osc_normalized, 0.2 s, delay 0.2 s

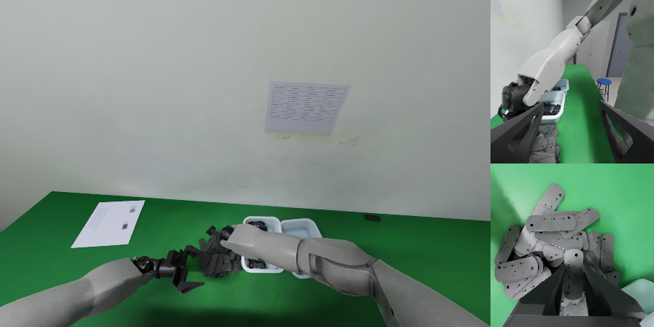R 540 160 46, 22 21 -95, 85 -52 8, 30. L 360 197 277, 0 -100 1, -100 0 0, 89. Base. Camera 155 60 942, 76 -1 -65, 0 -100 2

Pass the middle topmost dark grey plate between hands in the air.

[-0.083, 0.015, 0.058, -0.010, 0.027, 0.018, 0.50, 0.000, 0.000, 0.000, 0.000, 0.000, 0.000, -1.00, 0.000, 0.000, 0.000]
